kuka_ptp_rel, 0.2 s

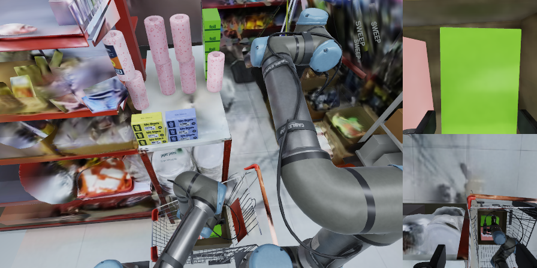R joints -93 -96 -73 -100 92 84, 528 -407 251, 0 1 -100, -100 -4 0, 78. L joints -122 -185 -88 1 90 -32, 348 -130 -677, 0 0 -100, -1 -100 0, 88. Camera -93 -55 830, 64 -3 -77, -8 -100 -3

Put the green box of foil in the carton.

R: GRIP(78.6)
L: PTP_REL {A1 0.03, A2 6.96, A3 -6.93, A4 -0.01, A5 0.00, A6 0.02}
